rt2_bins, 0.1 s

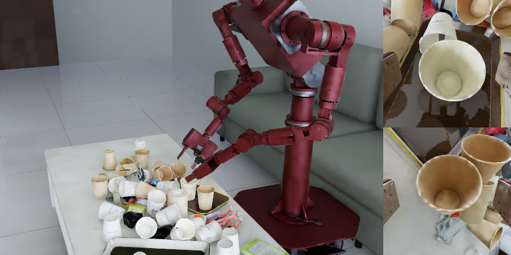R 333 -105 101, 63 -7 -77, 76 -15 63, 74. L 367 72 121, 50 -59 -63, -74 -67 4, 73. Camera 964 1673 955, -33 -88 -34, -94 35 0

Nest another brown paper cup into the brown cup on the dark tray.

0 128 128 128 128 128 128 3 142 145 146 106 137 154 0
